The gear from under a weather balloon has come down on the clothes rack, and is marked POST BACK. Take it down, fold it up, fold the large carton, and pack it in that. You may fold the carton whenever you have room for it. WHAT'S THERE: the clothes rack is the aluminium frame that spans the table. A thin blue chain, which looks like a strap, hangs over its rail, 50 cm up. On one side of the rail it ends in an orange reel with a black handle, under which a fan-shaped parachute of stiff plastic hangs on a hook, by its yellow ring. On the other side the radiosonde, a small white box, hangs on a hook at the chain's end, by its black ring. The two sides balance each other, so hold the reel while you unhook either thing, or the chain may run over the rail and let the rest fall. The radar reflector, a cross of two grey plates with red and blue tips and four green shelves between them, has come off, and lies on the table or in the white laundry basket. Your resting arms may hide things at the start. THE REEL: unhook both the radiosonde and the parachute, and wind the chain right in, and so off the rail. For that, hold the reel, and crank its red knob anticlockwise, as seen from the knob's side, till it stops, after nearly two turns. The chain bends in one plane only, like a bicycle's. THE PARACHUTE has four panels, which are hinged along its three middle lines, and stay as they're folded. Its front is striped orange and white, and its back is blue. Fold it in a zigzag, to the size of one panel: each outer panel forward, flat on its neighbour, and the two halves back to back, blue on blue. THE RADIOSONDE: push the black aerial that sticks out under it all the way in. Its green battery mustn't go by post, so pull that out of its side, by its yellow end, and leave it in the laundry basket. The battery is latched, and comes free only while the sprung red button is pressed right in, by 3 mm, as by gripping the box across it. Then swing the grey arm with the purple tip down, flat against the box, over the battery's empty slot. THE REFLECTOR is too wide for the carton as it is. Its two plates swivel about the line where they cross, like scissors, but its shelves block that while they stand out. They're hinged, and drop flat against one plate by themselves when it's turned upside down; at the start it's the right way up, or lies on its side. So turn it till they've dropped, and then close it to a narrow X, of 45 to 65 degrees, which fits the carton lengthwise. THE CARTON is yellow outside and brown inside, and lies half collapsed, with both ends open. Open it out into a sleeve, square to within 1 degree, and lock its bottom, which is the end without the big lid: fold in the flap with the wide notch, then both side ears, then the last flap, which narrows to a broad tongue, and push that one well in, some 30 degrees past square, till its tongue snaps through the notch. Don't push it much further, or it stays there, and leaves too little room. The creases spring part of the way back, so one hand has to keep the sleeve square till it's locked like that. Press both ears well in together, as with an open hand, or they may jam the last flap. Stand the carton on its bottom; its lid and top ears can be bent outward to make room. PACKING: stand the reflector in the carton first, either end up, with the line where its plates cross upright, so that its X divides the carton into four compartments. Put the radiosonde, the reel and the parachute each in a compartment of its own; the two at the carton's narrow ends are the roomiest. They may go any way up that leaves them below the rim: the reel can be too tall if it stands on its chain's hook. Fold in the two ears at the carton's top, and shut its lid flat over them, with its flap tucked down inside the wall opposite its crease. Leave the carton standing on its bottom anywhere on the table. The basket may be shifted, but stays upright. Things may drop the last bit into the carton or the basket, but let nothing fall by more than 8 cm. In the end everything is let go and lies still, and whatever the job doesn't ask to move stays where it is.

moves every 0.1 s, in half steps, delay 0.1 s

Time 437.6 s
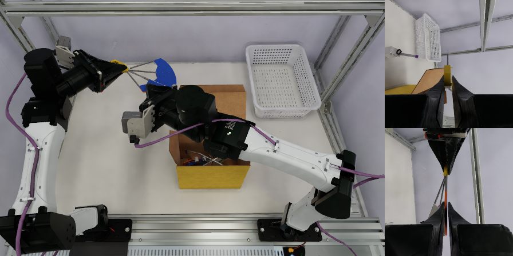C559 R471629361419512557508406532003 L454634382558517579533406495008

R527490509452462514498 L509498482511512497492
R526496511454460515498 L509500482509512496492
R523500516460458516498 L506500485507510495492
R519504519465458516498 L503500486507508495492
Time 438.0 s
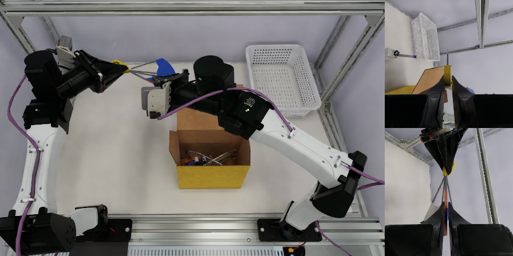C559 R476626364410517540508416553003 L455633381561513578533406490008

R516512522475456518498 L501500489508506493492
R513516523482454522498 L501500489508506493492
R512520520496456525498 L498496490513506493492
R507524517508458529498 L498494490513506493492
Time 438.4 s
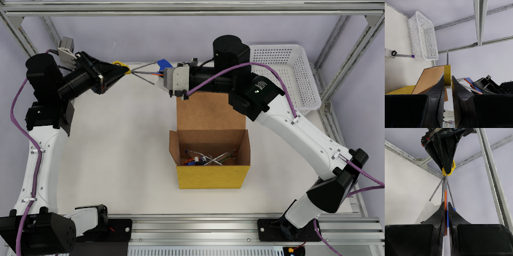C559 R479627369403512519503424565003 L456634381564510577531406486008

R502520510511470522498 L497494492510504494492
R500518504520476522498 L497492492512504495492
R500518500525482522498 L497490492512504495492
R499520497526486520498 L498496490509504496492
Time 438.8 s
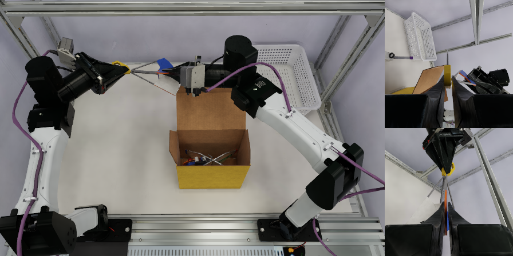C559 R480629372400501505503421561003 L456634381565506576529406482008

R500520496529490517498 L500496491509504496492
R501518494534494517498 L503492490512506495492
R500518496533496515498 L500496491510504494492
R500522496540498514498 L500498491510506494492
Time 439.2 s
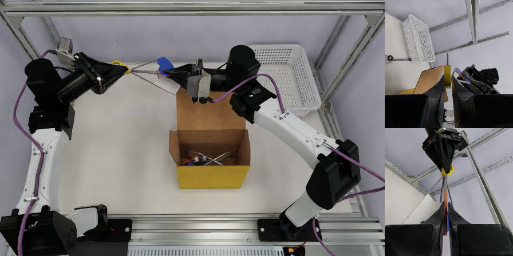C559 R481631373400492500507414551003 L456633381565502576528406478008

R499520493545500514498 L500498491509506496492
R499518493537502512498 L500498491508504497492
R499516493526502507498 L502502492505504498492
R499514493514500503498 L502504492
